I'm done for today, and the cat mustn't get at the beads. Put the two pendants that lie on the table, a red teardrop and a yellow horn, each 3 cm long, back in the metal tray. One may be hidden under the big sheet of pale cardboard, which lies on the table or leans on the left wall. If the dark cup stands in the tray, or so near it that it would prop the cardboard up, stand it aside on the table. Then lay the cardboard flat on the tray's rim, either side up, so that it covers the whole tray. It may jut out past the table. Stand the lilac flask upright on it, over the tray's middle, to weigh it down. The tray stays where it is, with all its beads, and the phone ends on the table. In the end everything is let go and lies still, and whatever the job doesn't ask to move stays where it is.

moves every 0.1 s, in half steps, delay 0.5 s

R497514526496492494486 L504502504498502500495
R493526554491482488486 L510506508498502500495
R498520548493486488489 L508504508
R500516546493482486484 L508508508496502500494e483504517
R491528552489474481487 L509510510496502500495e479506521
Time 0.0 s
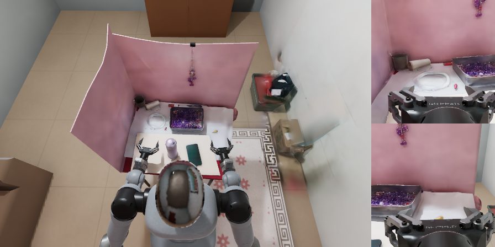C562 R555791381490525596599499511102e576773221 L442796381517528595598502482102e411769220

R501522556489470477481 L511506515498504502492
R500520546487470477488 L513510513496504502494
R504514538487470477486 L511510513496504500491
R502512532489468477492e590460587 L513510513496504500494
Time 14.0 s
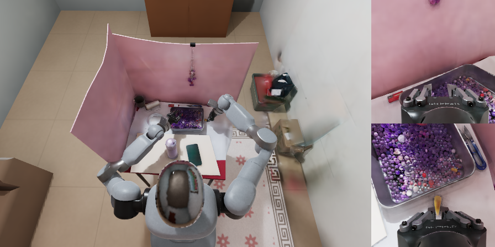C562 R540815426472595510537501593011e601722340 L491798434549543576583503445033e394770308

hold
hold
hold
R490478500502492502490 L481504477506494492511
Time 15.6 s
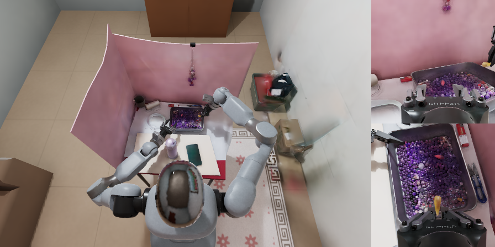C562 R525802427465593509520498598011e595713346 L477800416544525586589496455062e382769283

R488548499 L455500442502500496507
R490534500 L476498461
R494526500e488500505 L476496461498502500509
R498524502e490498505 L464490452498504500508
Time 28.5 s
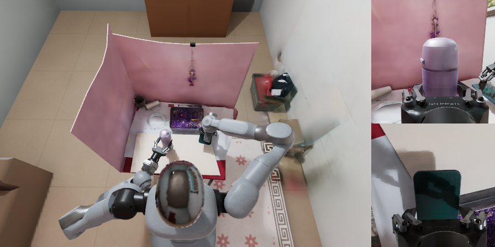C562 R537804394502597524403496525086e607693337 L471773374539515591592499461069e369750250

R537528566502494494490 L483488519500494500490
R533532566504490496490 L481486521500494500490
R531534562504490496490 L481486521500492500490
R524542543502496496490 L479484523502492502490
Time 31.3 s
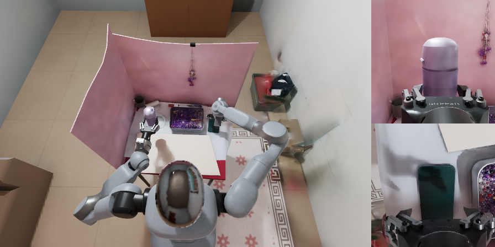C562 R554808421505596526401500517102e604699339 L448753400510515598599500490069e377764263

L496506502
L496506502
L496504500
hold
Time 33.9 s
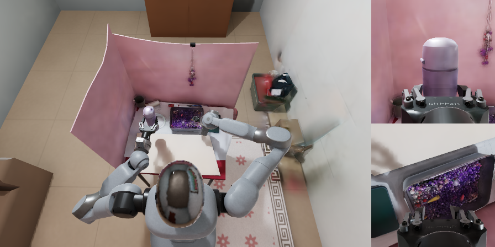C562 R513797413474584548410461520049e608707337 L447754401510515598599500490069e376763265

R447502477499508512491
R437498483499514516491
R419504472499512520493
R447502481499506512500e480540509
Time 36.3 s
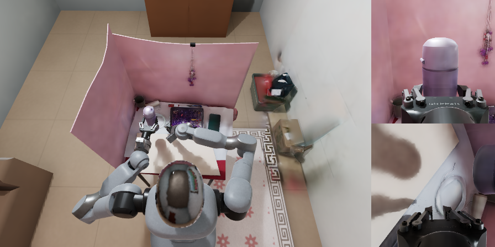C562 R462809406455576546445436553021e581744343 L447754401510515598599500490069e376763265

hold
hold
hold
hold
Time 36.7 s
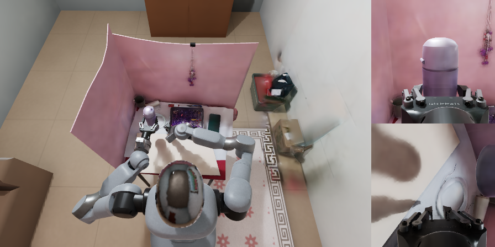C562 R461810405455576546446436554021e580746343 L447754401510515598599500490069e376763265

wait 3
R500518498
R500538496
R504544490
R507538486
R507522486
R509514484e507520484
R511506483e511520483
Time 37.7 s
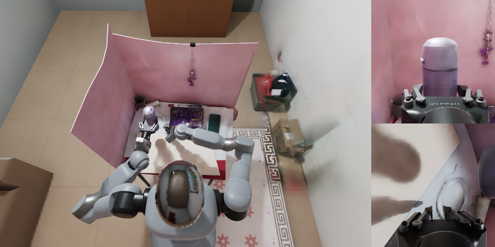C562 R461813406454576546446435554021e580748342 L447754401510515598599500490069e376763265

R509502474
R513502471
R514502467
R518504457
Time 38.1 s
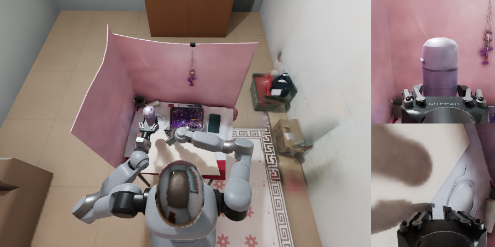C562 R461818403455576546446435554021e580751340 L447754401510515598599500490069e376763265

R521506449e526524469
R523508443e528528463
R521510441
R519500449
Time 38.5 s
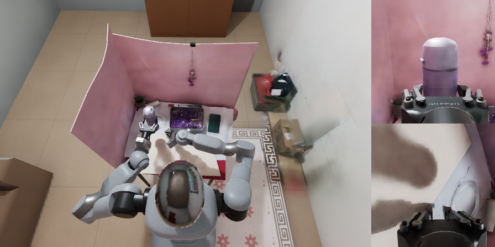C562 R463818399454576547447435554020e583753337 L447754401510515598599500490069e376763265

R516488459
R509464478e509508486
R502444496e500508492
R496456504
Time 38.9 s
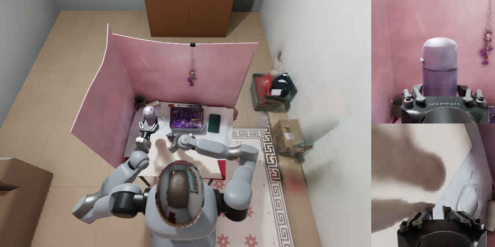C562 R466817390454575547447434553019e587756332 L447754401510515598599500490069e376763265

R496482500
R498496498
hold
hold
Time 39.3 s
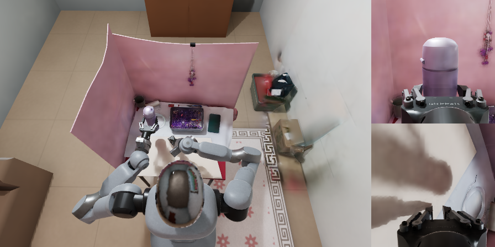C562 R469811386455577546446436554019e590757330 L447754401510515598599500490069e376763265

R489504525496500498500
R479510553494500496500
R476518573496502496500
R478528571496502496500e447514515
R483528555496502496500e454516508
R493530528
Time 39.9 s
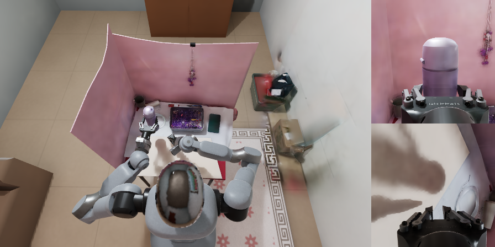C562 R468810386455577544445437555019e588757331 L447754401510515598599500490069e376763265

R502534506
R506528492
R507520486
R509510482
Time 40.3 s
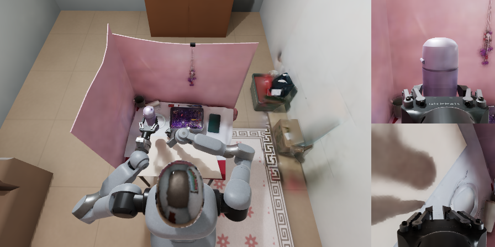C562 R463814399457580543444439556019e580758335 L447754401510515598599500490069e376763265

R513506479
R513506473
R513504473e513518477
R514504469e513520475
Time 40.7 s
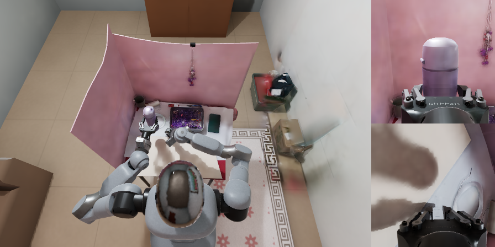C562 R463819399457580543444440557019e579760334 L447754401510515598599500490069e376763265

R514506465
R516508465
R518510463
R518510463
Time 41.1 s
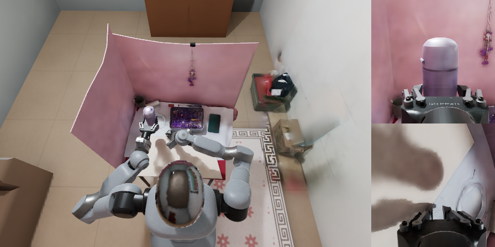C562 R465818396458579543444439556019e581761332 L447754401510515598599500490069e376763265

R518512461e514522469
R516502467e507524470
R511490471
R507466488
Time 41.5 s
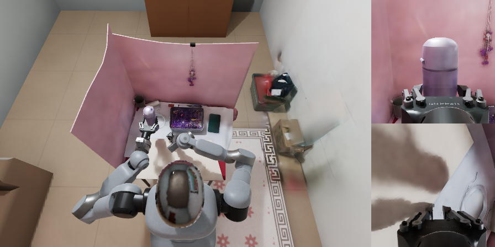C562 R467818390457579544444439556019e584764328 L447754401510515598599500490069e376763265

R500442502
R498454508e492500506
R496480504e492508496
R498502496
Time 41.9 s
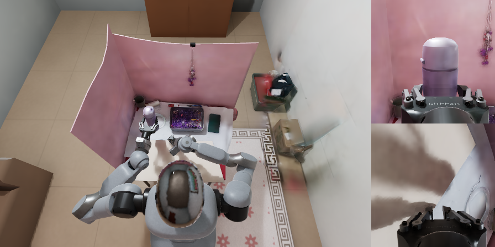C562 R469817384458580542444440557019e585765325 L447754401510515598599500490069e376763265

hold
hold
hold
R524500505498502500500
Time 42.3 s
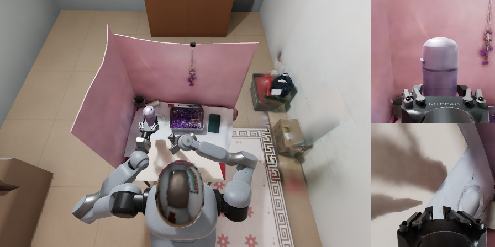C562 R470810385458580543444440557019e586765325 L447754401510515598599500490069e376763265

R547502512
R569504519498504498500
R575504520496504496500
R573502520e541492474
R575502522498502496500e541492472
R575504518496504496500
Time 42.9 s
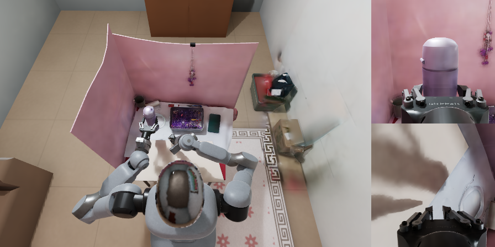C562 R473810385458580542444440557019e588765324 L447754401510515598599500490069e376763265

R575504520
R571516520496502498500
R571530520
R549526514498504498500
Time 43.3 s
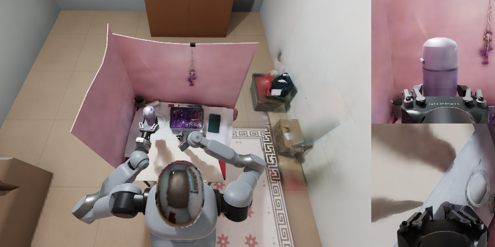C562 R487811389460582541443443559019e597762319 L447754401510515598599500490069e376763265

R526530503
R504532494
R504530490
R505520488
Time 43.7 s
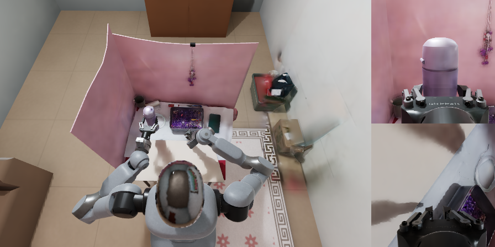C562 R500813393461583540443445561019e603760315 L447754401510515598599500490069e376763265

R505510484
R505506478
R503506474
R503506472
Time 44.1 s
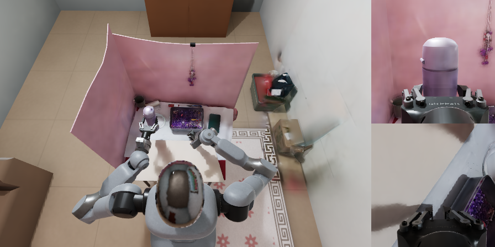C562 R503818392462584540444445562019e606760312 L447754401510515598599500490069e376763265

R505506472
R505506470
R503508470
R504508468
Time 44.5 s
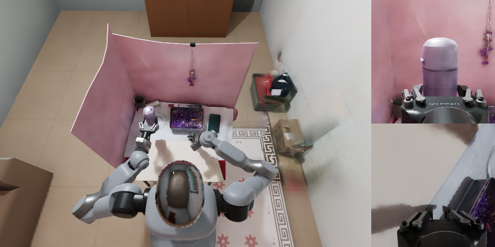C562 R504819389462583540444445562019e607760310 L447754401510515598599500490069e376763265

R503496474
R503484478
R502462490
R502442500
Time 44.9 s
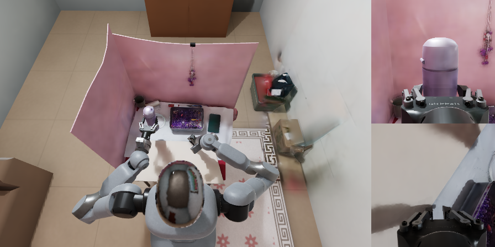C562 R504818385462583541444444561019e609760308 L447754401510515598599500490069e376763265

R502456508
R500482504
hold
hold
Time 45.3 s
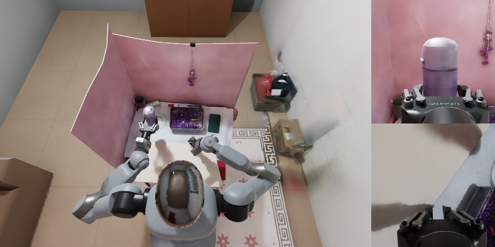C562 R504816381463584539443446562019e610759307 L447754401510515598599500490069e376763265

R499504470498492508500
R495506440497486518500
R502508450497490514500
R505506446499492512509
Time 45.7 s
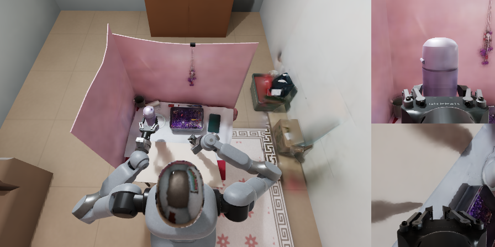C562 R504810382463584540444445562019e611757307 L447754401510515598599500490069e376763265

R501500438503490516509
R506508420501488516506
R505506444500492510500
R507504444502494508505
R505496436505494510505
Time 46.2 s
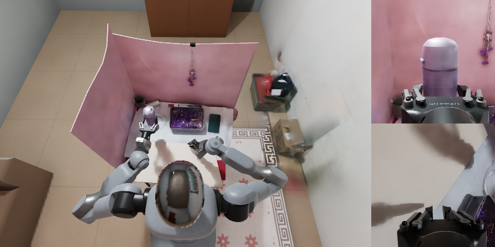C562 R503810371449578536445438557024e618755297 L447754401510515598599500490069e376763265

R512502420505492510500
R507502442504494506500
R511504442504498504500
R511496436510498506500
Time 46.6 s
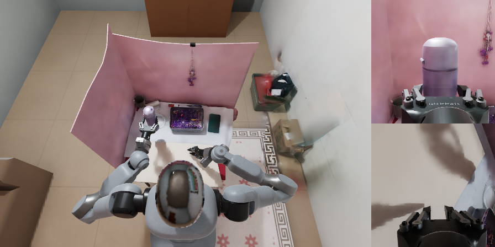C562 R503810361441573534448433553028e625750287 L447754401510515598599500490069e376763265

R516502417510498506500
R511502440506500504500
R513502439504500502507
R515494437512502503507
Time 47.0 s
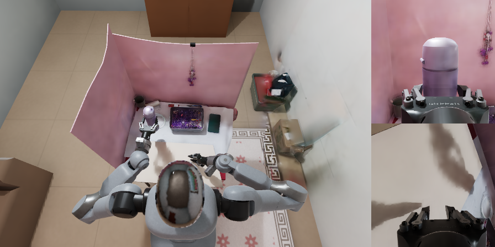C562 R505809348435567537451426546032e631740277 L447754401510515598599500490069e376763265

R520498419512502503505
R511500438506502502500
R515502441506502502500
R519496437514504507500
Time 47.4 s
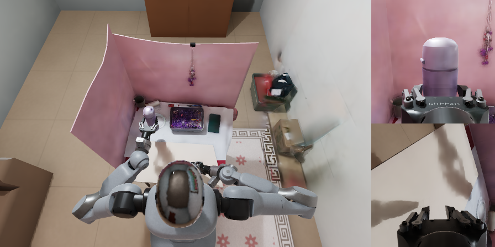C562 R508809338433562541453422542033e635731271 L447754401510515598599500490069e376763265

R528506419512504507500
R521510441506502502500
R527516445508504504505
R531510443515504511505
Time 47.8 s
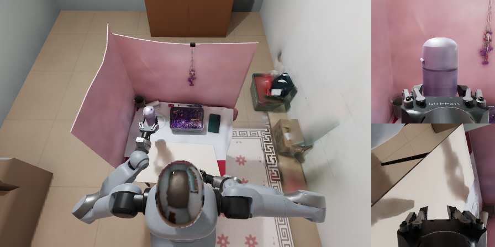C562 R510807327432556548456417535038e637721267 L447754401510515598599500490069e376763265

R542526424513504511500
R530522451508502504500
R534530458509502510500
R538522464519504521500
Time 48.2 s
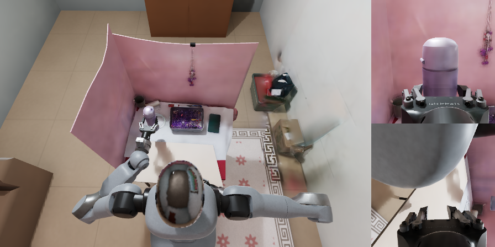C562 R514805316431547555462411527039e638715265 L447754401510515598599500490069e376763265

R542540462511504515500e491536470
R535538476509502514500e490536467
R535530490511502517500
R535536490509502512500
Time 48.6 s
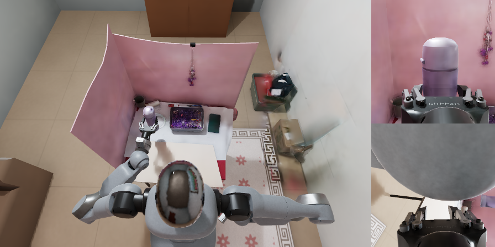C562 R520806306428534561472406518042e637717263 L447754401510515598599500490069e376763265

R526528491507502510500
R514524499507502510500
R506520506505500510500
R501518512506500508500
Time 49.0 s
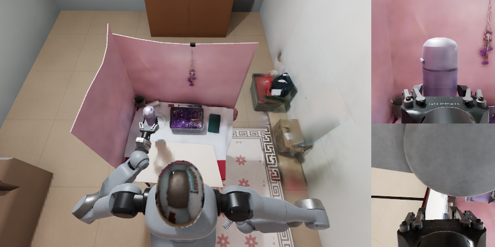C562 R527812301426518565485402510042e635724259 L447754401510515598599500490069e376763265

R501516514508502506500
R501516512506502508500
R502516510506502508500
R504512508504500504500e489520483
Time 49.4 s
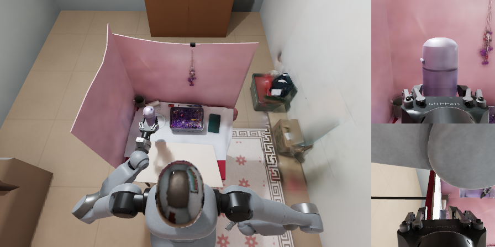C562 R530816301425508566494400505042e633733256 L447754401510515598599500490069e376763265

R502506504e495508486
R502502502
R500502498
hold
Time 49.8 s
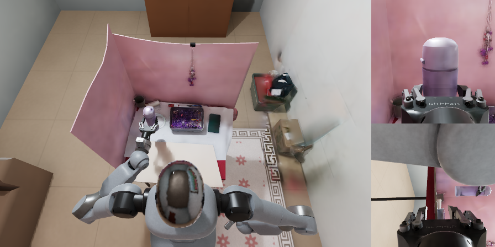C562 R530818302425501567499400501042e631737254 L447754401510515598599500490069e376763265

hold
hold
hold
R483500515
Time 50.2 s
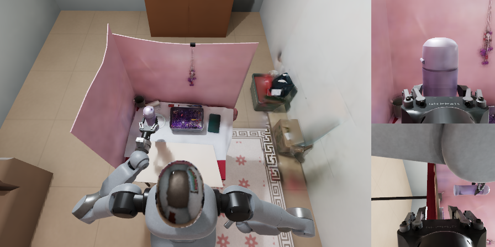C562 R530819303425501567500400501042e630739252 L447754401510515598599500490069e376763265

R464498532
R452490546
R452490546
R471492529
R477494525
R475498525
R479494521
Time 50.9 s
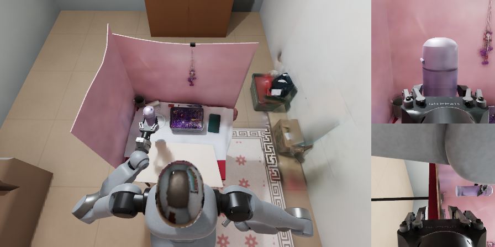C562 R525820308425502566499400501042e629741252 L447754401510515598599500490069e376763265

R490494509502500502460
R498496502502500500460
R500498502500500500469
R500498502500500500489
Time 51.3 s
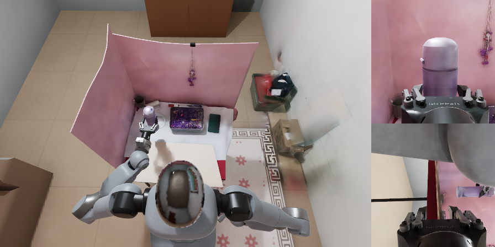C562 R519820313425501566499400501042e627744253 L447754401510515598599500490069e376763265

hold
hold
hold
R500486500
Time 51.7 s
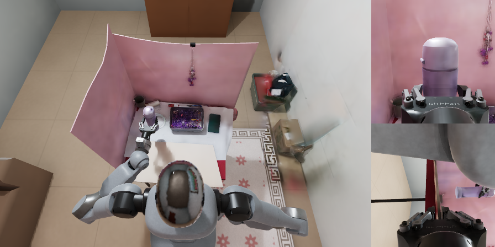C562 R518819314425500566500400500005e627745253 L447754401510515598599500490069e376763265

R500472500
R500458500
R498456500
R498470500
R498486500
R500496500
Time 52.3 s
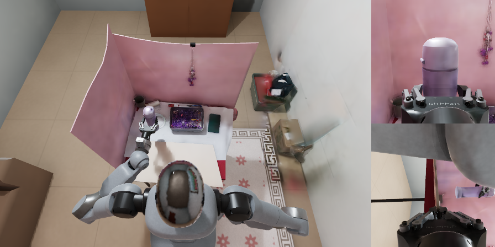C562 R518817314425501566499400501005e628744254 L447754401510515598599500490069e376763265

hold
hold
hold
R503486524504502500496
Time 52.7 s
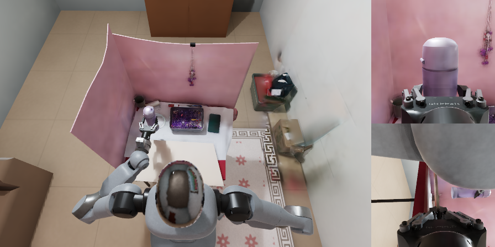C562 R518812314425501566500400501005e630740255 L447754401510515598599500490069e376763265

R508474550508502498496
R509468569510500496496
R511468571510500498496
R511468569510500498496
R511472571508500498496
R510472573
R510472573504500496496
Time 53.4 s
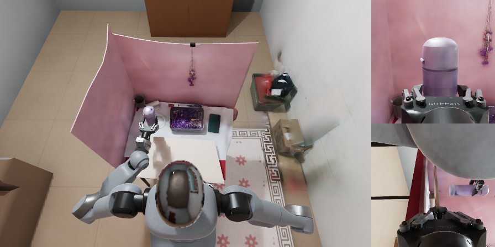C562 R519808322426499567498400497005e630739256 L447754401510515598599500490069e376763265

R506482546
R508482546
R509484559
R514476575500502498496
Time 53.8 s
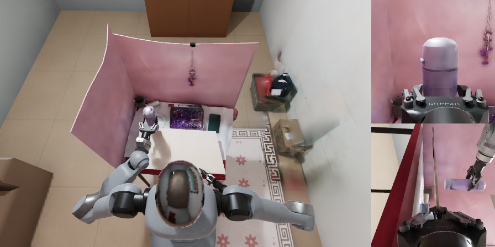C562 R521803337426497567497400493005e632737260 L447754401510515598599500490069e376763265

R510484549
R508486546498500498496
R509490559494500500496
R516480577496500498496
